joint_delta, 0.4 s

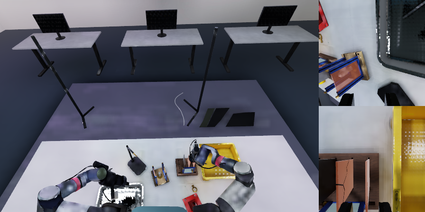R joints -85 -75 83 -99 -68 52 -35, 444 -268 164, 31 1 -95, 5 -100 0, 24. L joints -9 105 -20 -123 125 39 -98, 240 244 210, 1 -57 -82, 0 82 -57, 29. Camera -84 -27 1337, 69 3 -73, 1 -100 -3

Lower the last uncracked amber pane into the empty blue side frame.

R505508498512502496497501 L500500500500500500500501
